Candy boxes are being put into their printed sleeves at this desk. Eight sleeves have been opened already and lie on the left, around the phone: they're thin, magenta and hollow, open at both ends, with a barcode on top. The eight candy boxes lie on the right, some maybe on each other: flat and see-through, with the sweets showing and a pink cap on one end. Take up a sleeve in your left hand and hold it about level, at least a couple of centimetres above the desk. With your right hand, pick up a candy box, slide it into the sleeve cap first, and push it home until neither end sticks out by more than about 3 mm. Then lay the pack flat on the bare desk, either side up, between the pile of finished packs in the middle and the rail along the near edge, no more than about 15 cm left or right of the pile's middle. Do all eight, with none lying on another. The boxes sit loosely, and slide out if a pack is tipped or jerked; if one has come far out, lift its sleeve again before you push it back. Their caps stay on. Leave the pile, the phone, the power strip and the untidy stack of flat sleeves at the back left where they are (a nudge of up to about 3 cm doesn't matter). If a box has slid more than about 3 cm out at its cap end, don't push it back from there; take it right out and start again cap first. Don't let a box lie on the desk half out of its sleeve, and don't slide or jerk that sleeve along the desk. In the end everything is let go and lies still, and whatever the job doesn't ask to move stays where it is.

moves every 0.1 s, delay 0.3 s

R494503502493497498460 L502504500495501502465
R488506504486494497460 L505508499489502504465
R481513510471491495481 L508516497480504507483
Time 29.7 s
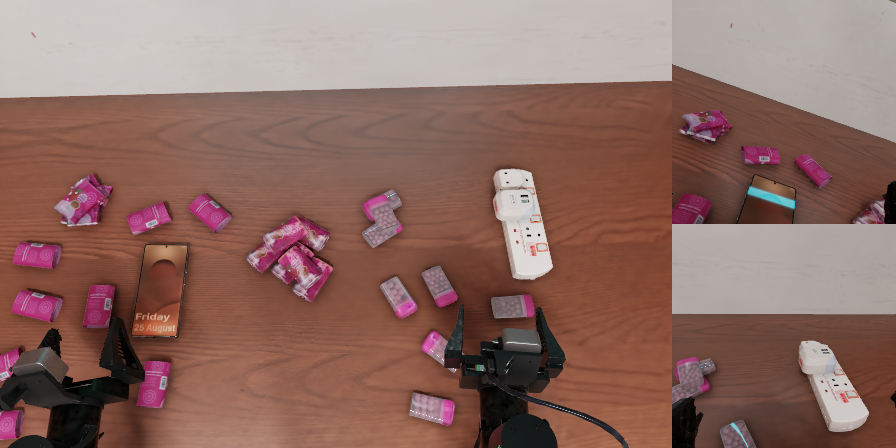C566 R554682301509507599599486492096 L419683296492508599594468510095

R476509516464489494500 L512514495476507510500
R472511526458487494500 L512513491474509512500
R469514533457487495500 L511515488474510513500
R465515540457486495500 L510515485474512514500
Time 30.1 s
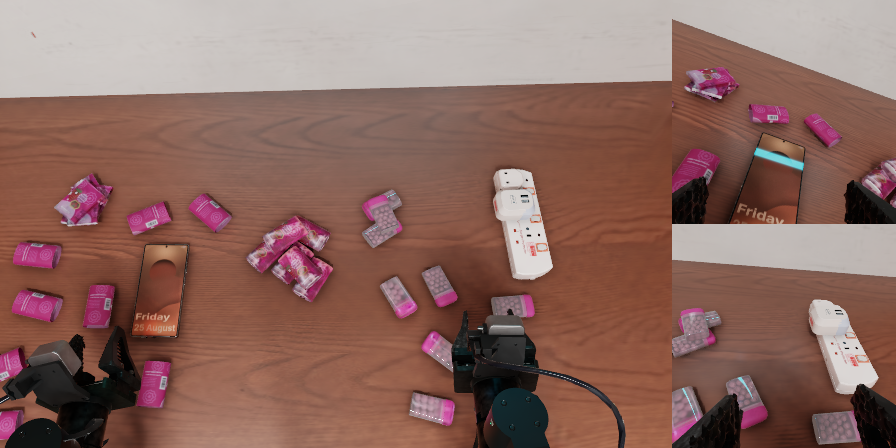C566 R551690302505534594598480502056 L422692294496529596595471513060

R462515544457486496500 L510515483474513515500
R460515545457487496500 L508516480474515516500
R458515546458488496500 L506517479475515516500
R458517541460489496500 L503516484481512512500
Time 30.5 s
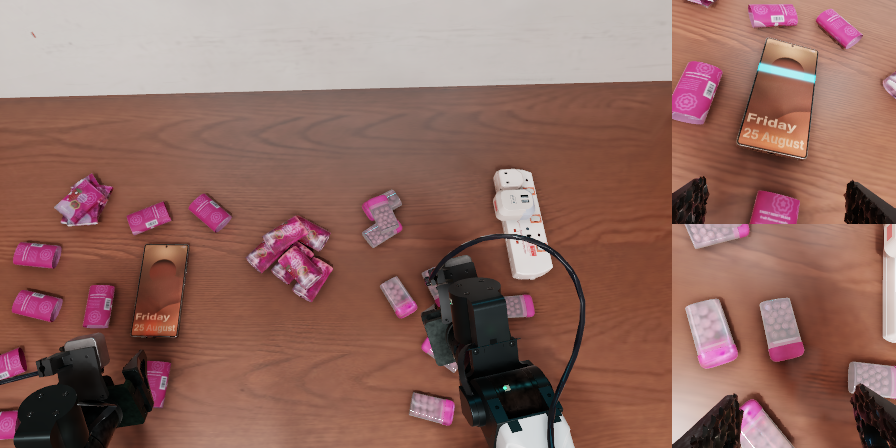C566 R542701309501582557594480527056 L426704287502564577598483511060

R460521535461490496500 L501516489487509508500
R472520526473494498500 L500513497495506505500
R482520521484497499500 L500514500499504504500
R491516512494499500500 L500511501500503503500
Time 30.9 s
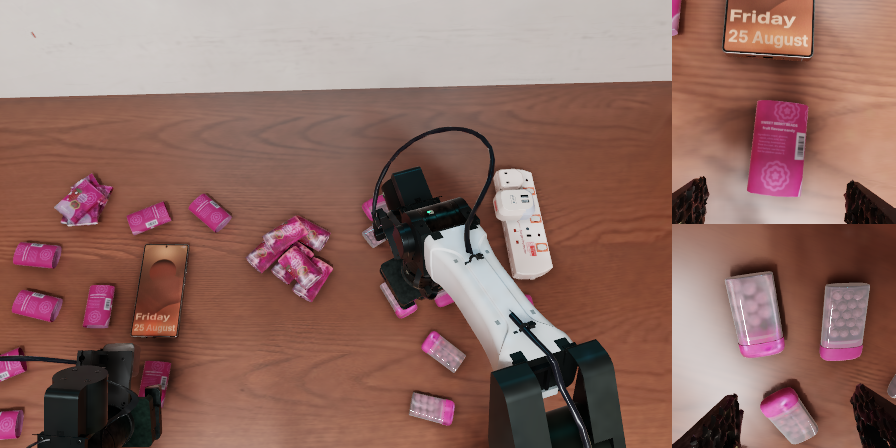C566 R531709318508600501588492546056 L429713278503586551600496501060

R493515510 L499507500499502503500
R494510507 L499501502
R495507505 L499501502
R496506502 L499500502
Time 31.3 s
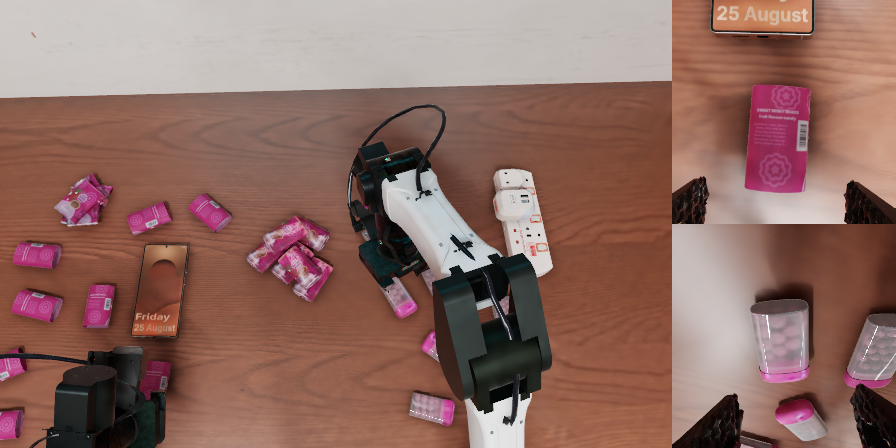C566 R526716322512597480587499550056 L429717277503588548600497498060

R496506502 L499500502
R496506502
R496506502
R496504502
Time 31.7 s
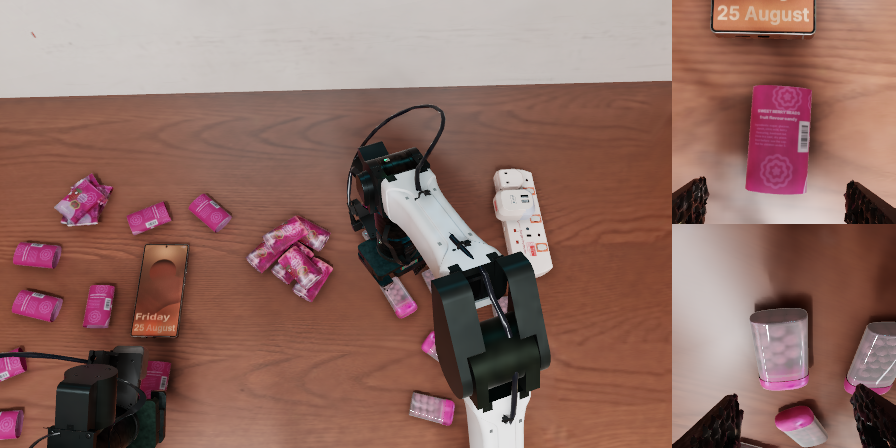C566 R526717323512597481587499550056 L429718277503588548600498498060

R497502502
R498500503
R498498503
R499498503
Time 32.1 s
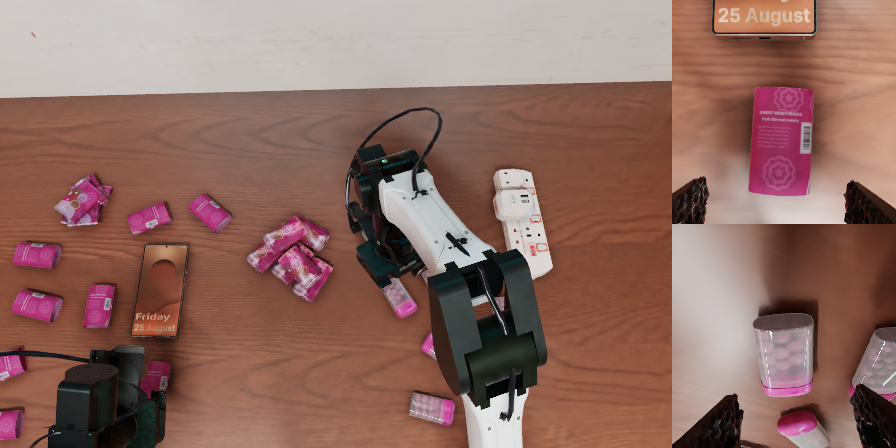C566 R526719323512597480587500550056 L429718278502588548600500496060

R499498503
R500499502
hold
hold
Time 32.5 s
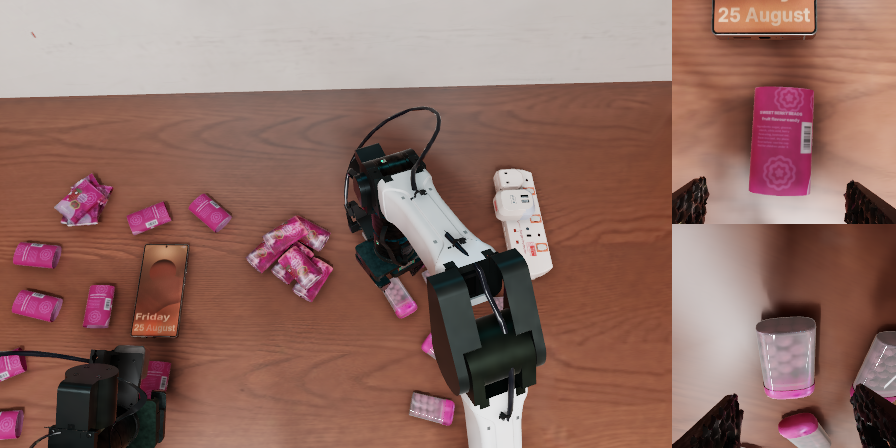C566 R525719323512597480587500550056 L429718278502588548600500496060

hold
R499508500500503500500 L501508500500501499500
R498515500500506500500 L501517499500501497500
R499524498500507499500 L501526497499502497500
R500529494498507499500 L502529496499502497500
R502528489496503499500 L503526496498503499500
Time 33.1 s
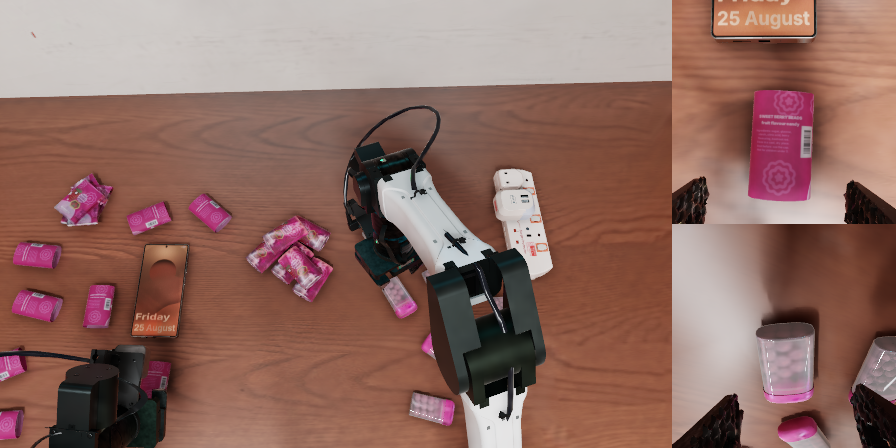C566 R525719325511598482587500550056 L429719278502587549600500496060

R502525487495500499500 L502521496498503501500
R503516488496499499500 L502512498
R502509490497500499500 L501505498
R502506490497500499500
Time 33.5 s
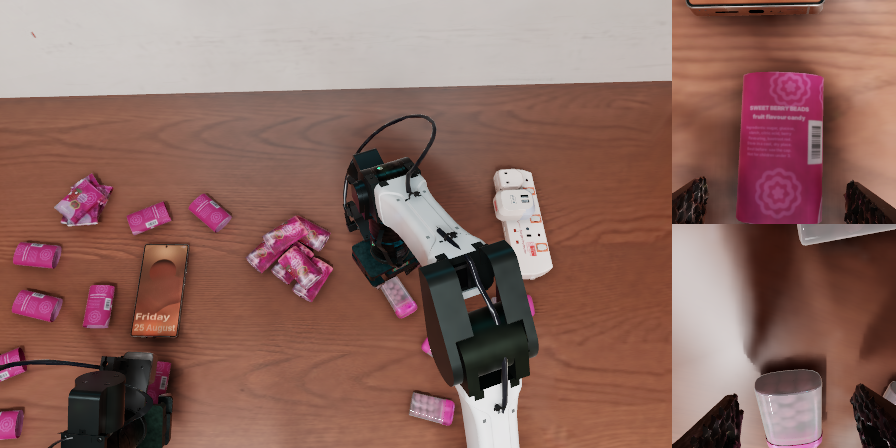C566 R524727326510598483588499547056 L429728278503587549600500494060

R502505491
R502505491
R503505491
R502505492
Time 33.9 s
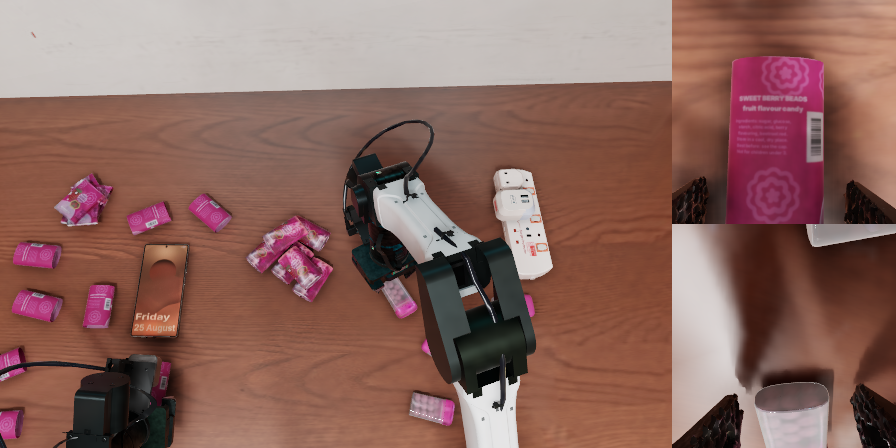C566 R524728326510598483588500547056 L429730277503588548600500493060

R501503495
R501501498
hold
hold
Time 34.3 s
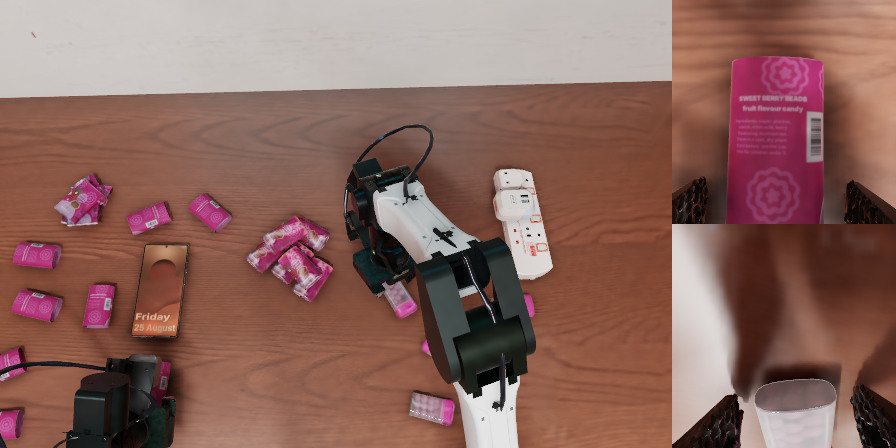C566 R524730324511597480588500548056 L429730277503588548600500493060

hold
R500500500500500500475 L500500500500500499476
R500499500500500500475 L500500500500500500476
R499491505502500501489 L501492504502500500489
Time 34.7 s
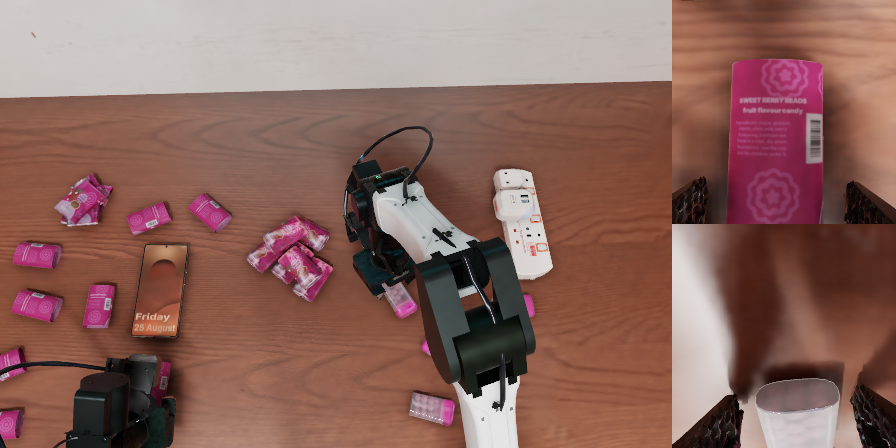C566 R524730323511597480588500548056 L429730277503587548600500493060

R497482509504500501500 L501484508504499499495
R495473508504505501500 L506474509504499498495
R493463508505510501500 L513464510504500497495
R482461506506526501506 L537460515505506496506
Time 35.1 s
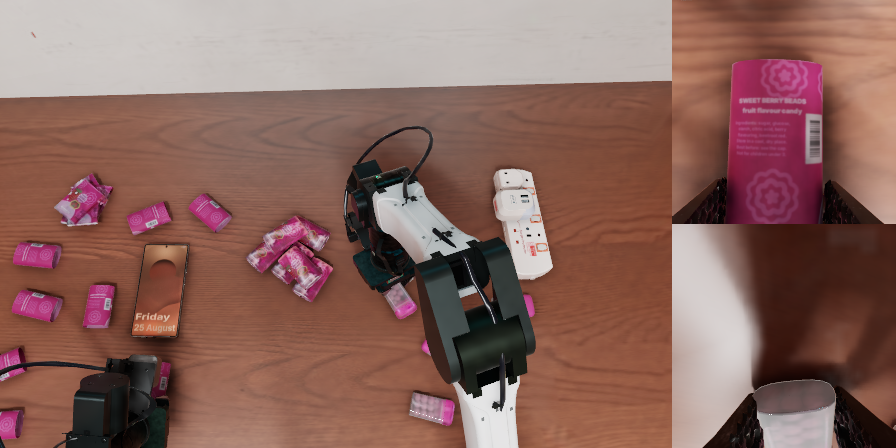C566 R524730323511597480588500548035 L429730277503587548600500493042

R472460504507539502500 L556463518505511497500
R464464499506551502500 L570470515502514497500
R461469493505559502500 L574474515502514498500
R460470492504564502500 L579474514502517498500
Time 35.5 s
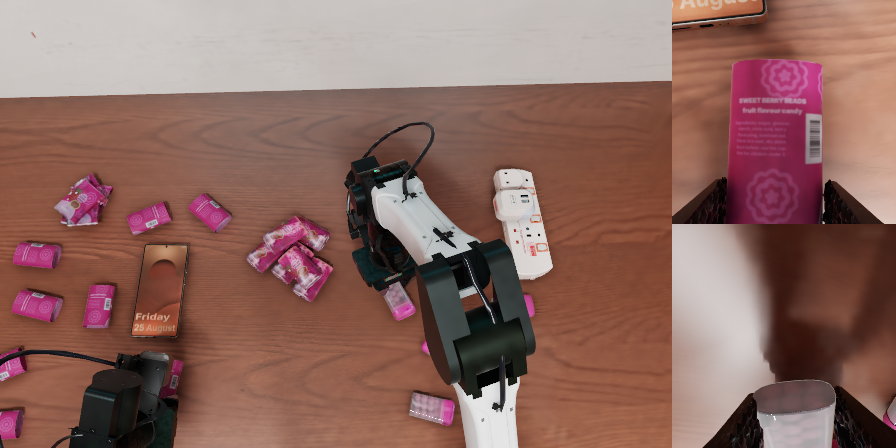C566 R523726322510597476593499536035 L437723278510587548598499481042

R460470490502566502500 L583474513502520498500
R464477487500556501500 L574478512502518497500
R468484484499546501500 L564481510502516497500
R475487481499530501500 L536494507502509499500
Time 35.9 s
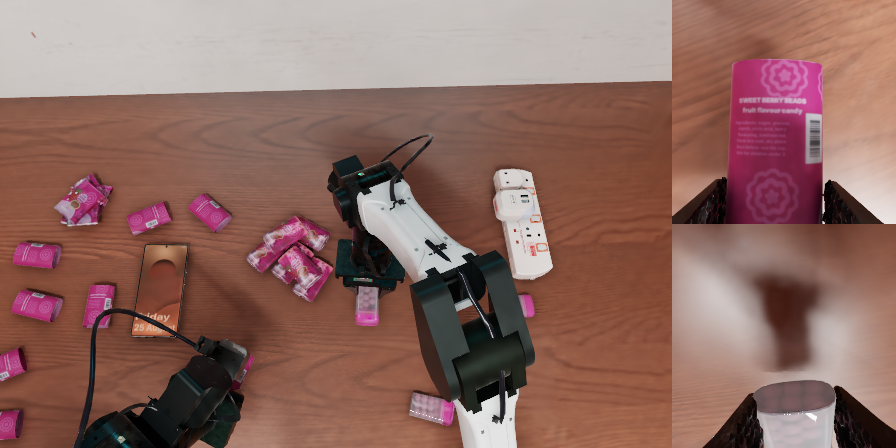C566 R512720318498597476599498484035 L463717280522588541589499455042

R480486480500519501500 L514505504502504502500
R488484489502511501500 L503506503
R493483497504507502500 L502503503
R497485503504505502500 L501502503
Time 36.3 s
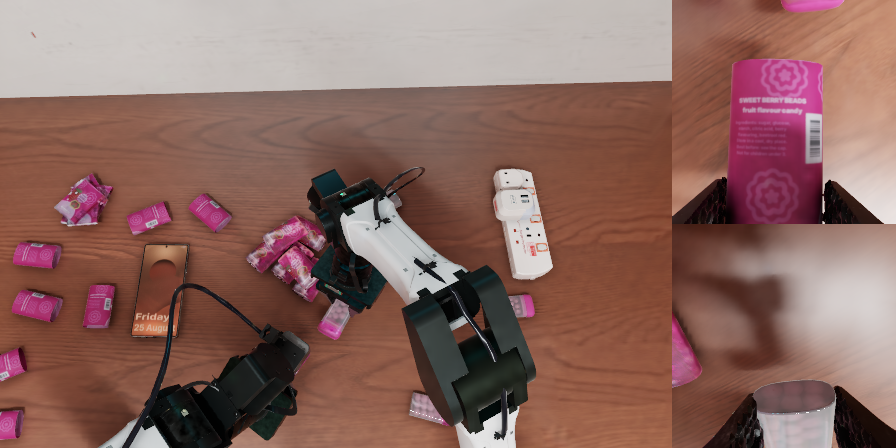C566 R503720311490597477585496447035 L479715283528588537581499442042

R498485503504503502500 L501502503
R499486503504502502500 L501501503
R499486503504502502500 L501501503
R499488503504502501500 L500501503
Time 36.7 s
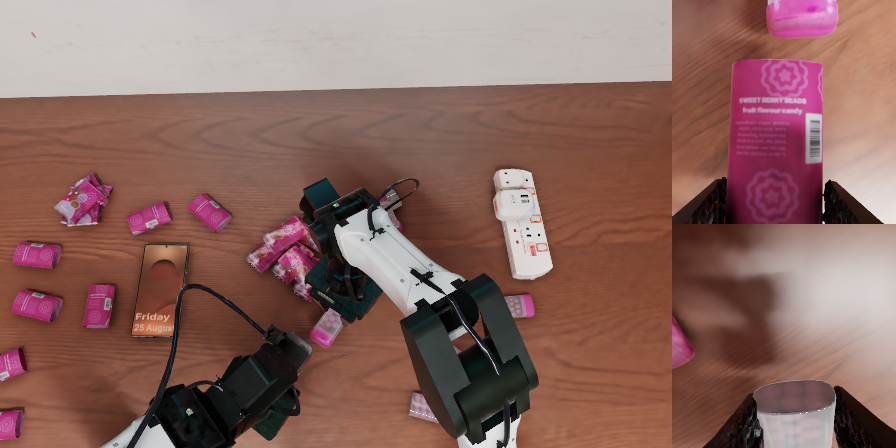C566 R501719308489597477581495442035 L479716283528588537581499441042

R499493502 L501500502
R500498501
hold
hold
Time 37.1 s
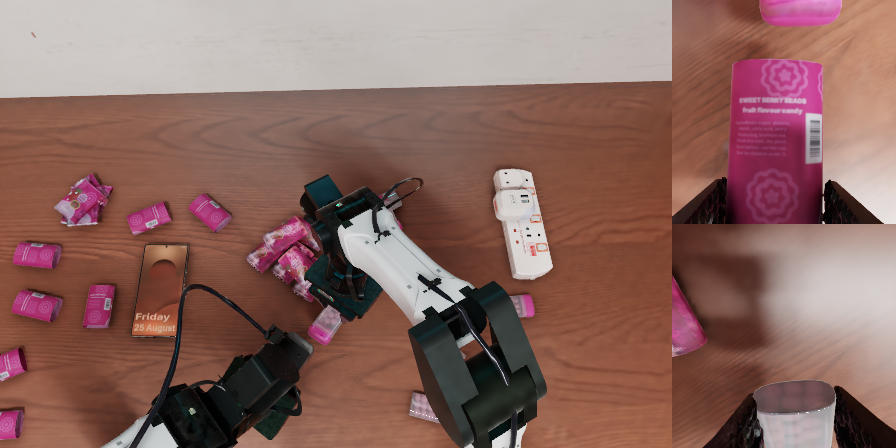C566 R501716309487597480580498440035 L479716283527589538581500441042

hold
R497502504499500500500
R493503508498501499500
R491503508
R491505506
R494507498
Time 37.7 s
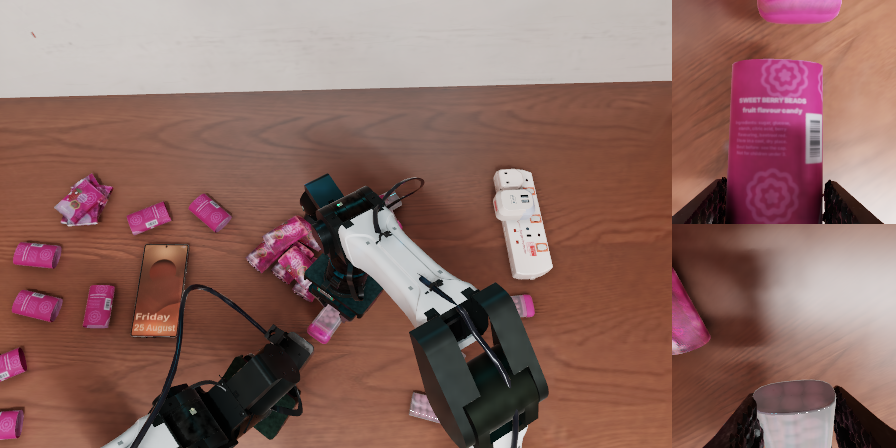C566 R500715310487597481580499440035 L479716283527588538581501441042

R496507494498501499500
R497507495
R500507495497501499500
R500505498
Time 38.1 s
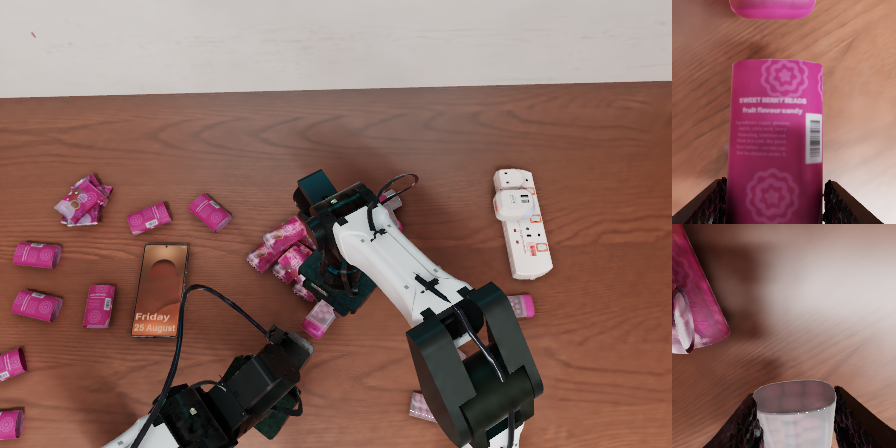C566 R498715311486597482579500439035 L479716283527588538581501441042

R500505498
R500505498
R500505498
R500505498
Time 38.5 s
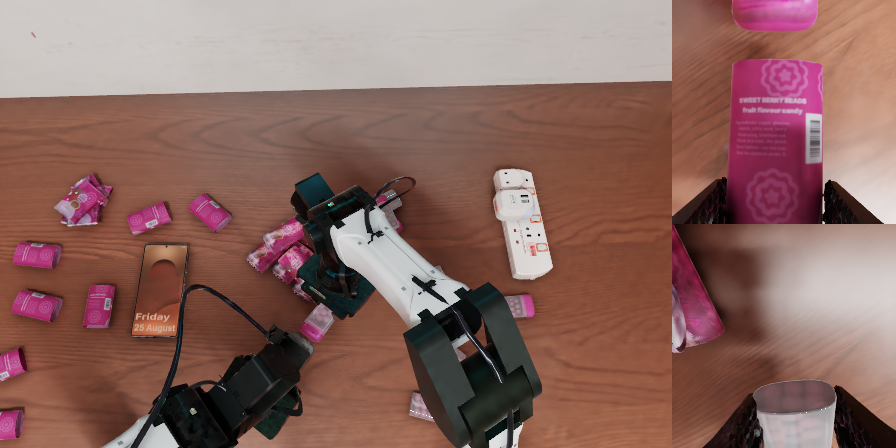C566 R498715310487597481579499438035 L479716283527588538581501441042

R500504498
R501504498
R501504499
R501504499
R501504499
R501502499
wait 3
R498501498
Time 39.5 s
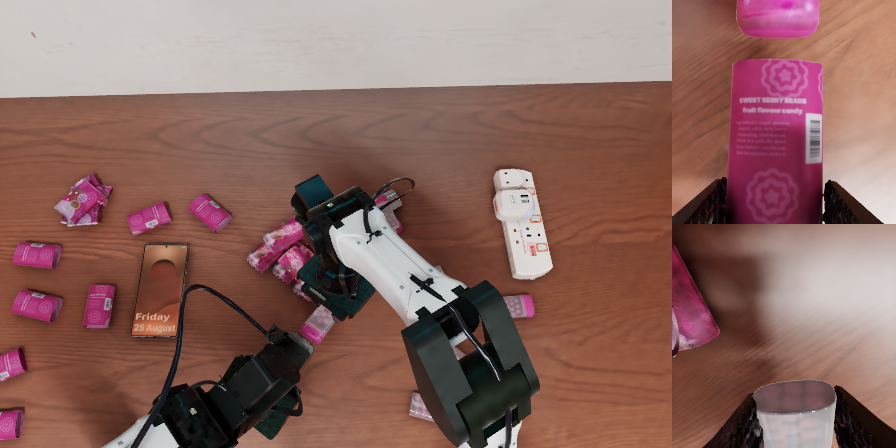C566 R498716309487597480579498438035 L479716283527588538581501441042

R496501496
R493501493
R491500491
R490498490
R490496491
R489493492
R487492490
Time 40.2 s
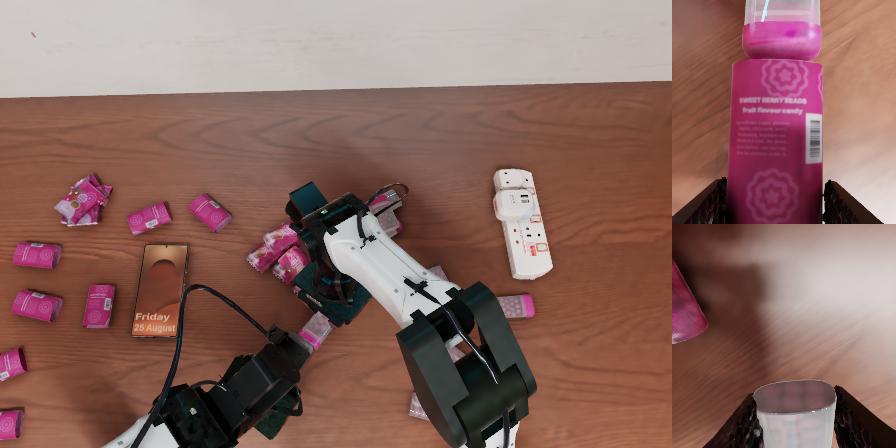C566 R497718306488597478579496439035 L479716284527588538581501441042

R488491491 L501498501
R489489492501500503500 L502497502
R489488493501499504500 L502496503
R489488493501499504500 L502497503
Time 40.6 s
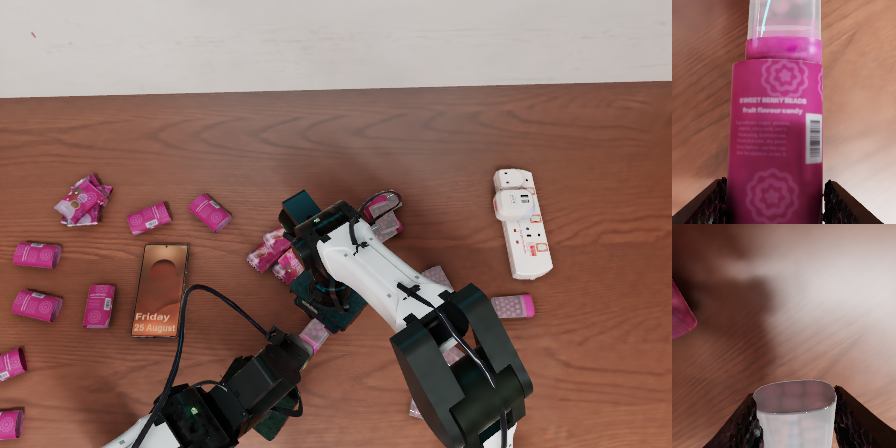C566 R496719305491597479579494438035 L479717283526589537581501441042

R489488493501499505500 L502497503
R489488493501499505500 L501497503
R489489493500499505500 L501497502
R488491494499499505500 L500498502
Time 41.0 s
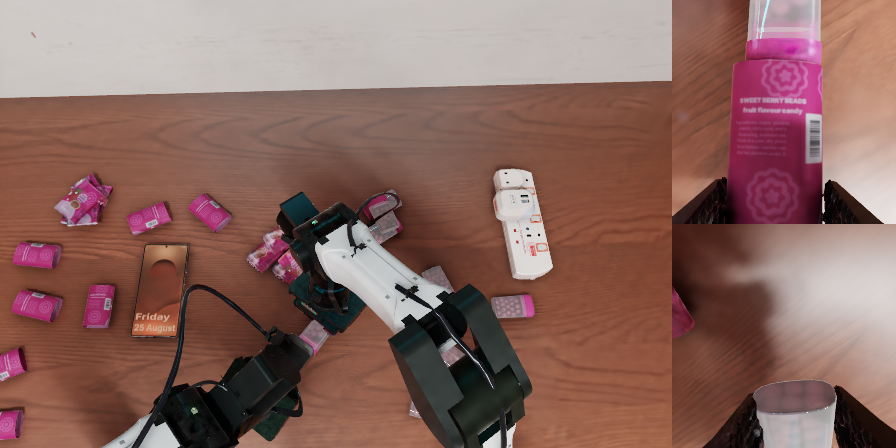C566 R496719305491598480578494438035 L479717283526589537581501441042

R488492494498500506500 L500498502
R489493494498500506500 L500498501
R489493494498500506500 L500498501
R489494494497500506500 L500498501
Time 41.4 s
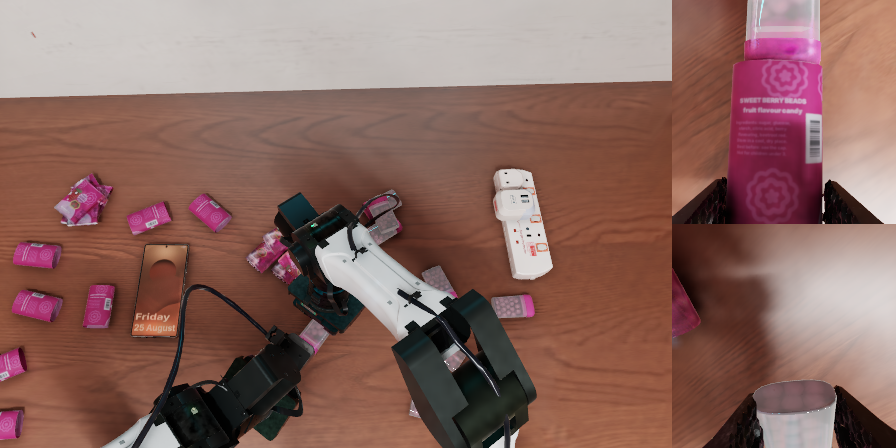C566 R496718305492598483579495438035 L479717283526589537581501441042

L498500499
R510503510502502497500 L497503495
R512504512504502495500 L497503495
R518504520504501495500 L498503495
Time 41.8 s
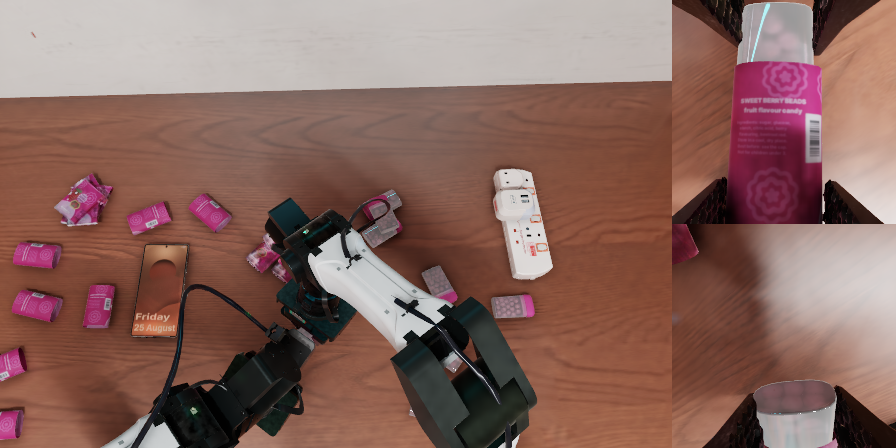C566 R490716300485596477580499440035 L480715285527587541581502442042

R522504527503500496500 L498503496
R525504531503499495500 L499503497
R525505533504497495500 L498504497
R519505526504497496500 L498504497
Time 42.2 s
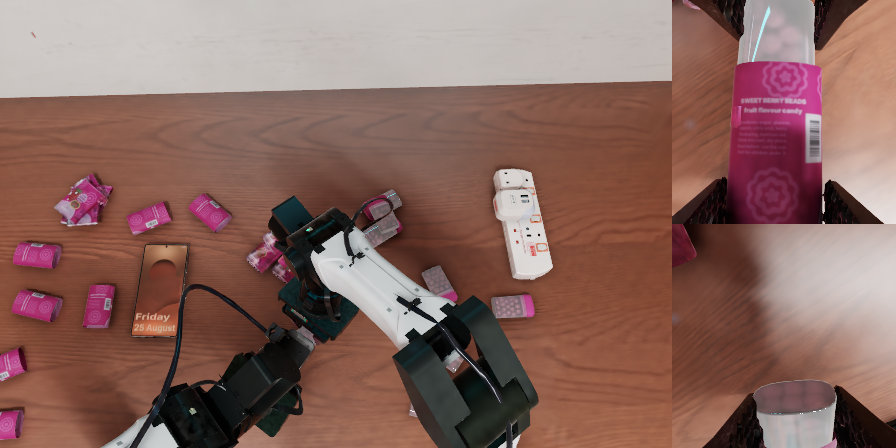C566 R491716301484596477579499439035 L480715285527587540581502442042

R514504519502497498500 L498504498
R509505511501497497500 L498503500
R506507507500497497500 L498503500
R505508506500497497500 L498503500
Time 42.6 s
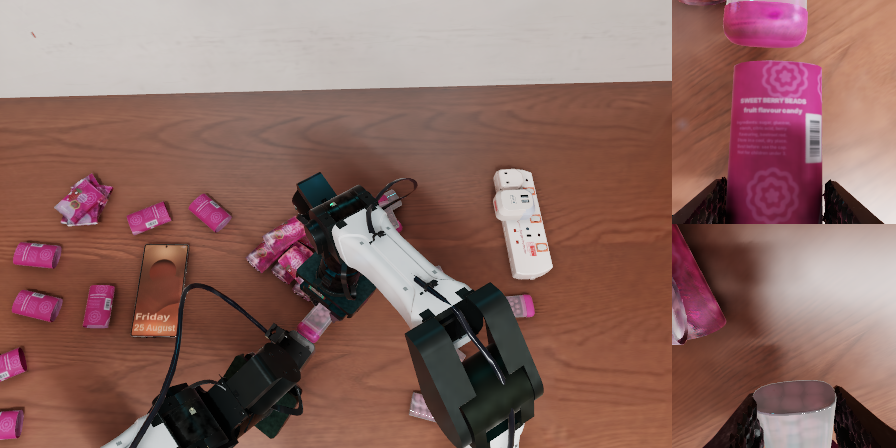C566 R497715310484597480577500437035 L480715284528588539581500441042

R504508506500497497500 L498503500
R504508505500498497500 L498503500
R504507505500498497500 L498503500
R505506504500498497500 L498503500
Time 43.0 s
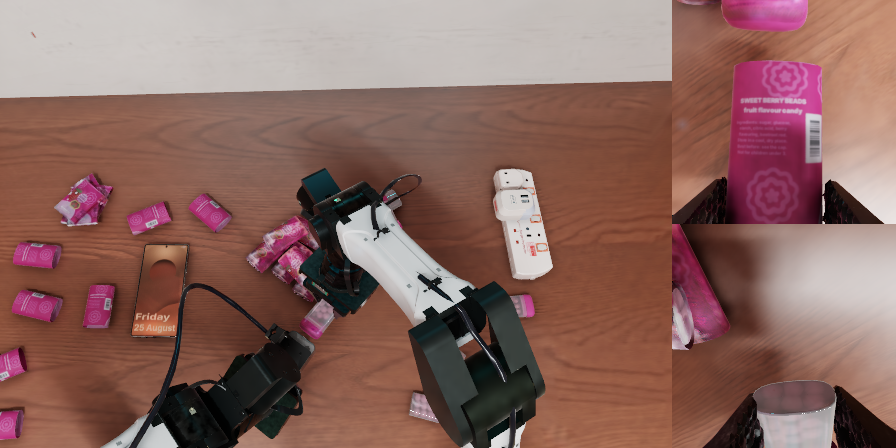C566 R498714310483597480578501437035 L480715284528588538581500441042

R504504504 L498503499
R503502503 L498503499
L499502500
hold
